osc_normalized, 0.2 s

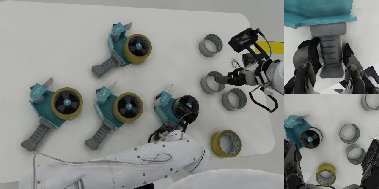R 396 -233 222, 40 23 -89, 50 -87 0, 108. L 221 -93 18, 23 -16 -96, -57 -82 0, 37. Camera 161 205 848, 24 -25 -94, -6 -97 24

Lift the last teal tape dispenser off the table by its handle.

[0.000, 0.000, 0.000, 0.000, 0.000, 0.000, -0.79, 0.005, 0.008, -0.001, -0.002, -0.001, -0.051, 1.00]
